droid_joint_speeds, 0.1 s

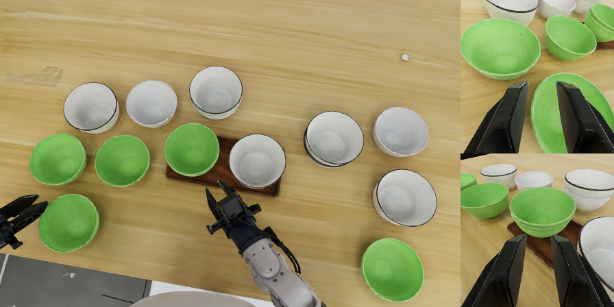R joints 5 -21 38 -41 21 43 -10, 250 27 95, 71 62 -33, 65 -76 0, 23. L joints 34 51 42 8 -33 28 -72, 177 349 94, 76 -42 -51, -32 -91 26, 25. Camera 123 -20 693, 32 5 -95, 15 -99 0

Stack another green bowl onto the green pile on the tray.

[0.00, 0.00, 0.00, 0.00, 0.00, 0.00, 0.00, 0.72, -0.04, -0.08, -0.11, 0.12, 0.08, -0.19, 0.00, 0.71]
